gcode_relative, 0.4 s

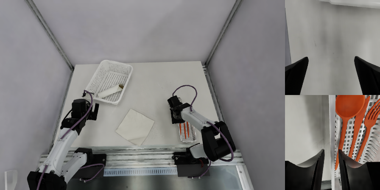R 225 -252 34, 28 -15 -95, 1 -99 15, 25. L 265 324 142, 72 15 -68, -8 -95 -29, 85. Camera -120 -27 983, 51 0 -86, -2 -100 -2

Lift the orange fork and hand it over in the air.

T1 G91 G1 X3.1 Y-19.8 Z42.4 A2.4 B2.1 C-1.6 S19.2
